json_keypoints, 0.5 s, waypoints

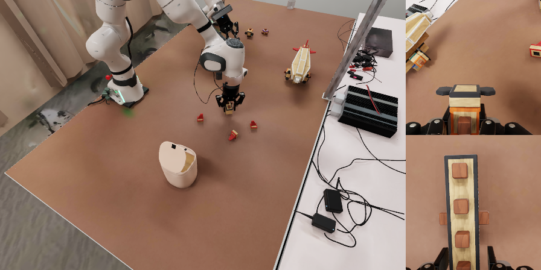R 558 -404 51, 1 0 -100, 79 61 1, 49. L 381 17 160, 70 -29 -65, -63 -67 -39, 32. Camera 861 -1146 848, -33 52 -78, 87 50 -3
{"right": {"points": [557.1, -403.9, 170.6, 530.4, -424.7, 50.4, 585.2, -382.7, 50.8]}, "left": {"points": [296.3, 51.0, 237.8, 364.5, -0.7, 149.8, 397.3, 34.1, 170.1]}}

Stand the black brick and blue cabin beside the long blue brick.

{"right": {"points": [555.9, -404.2, 171.9, 544.4, -413.1, 51.9, 567.7, -395.2, 52.0]}, "left": {"points": [296.3, 44.1, 250.3, 374.9, 3.1, 168.8, 387.6, 16.5, 176.8]}}
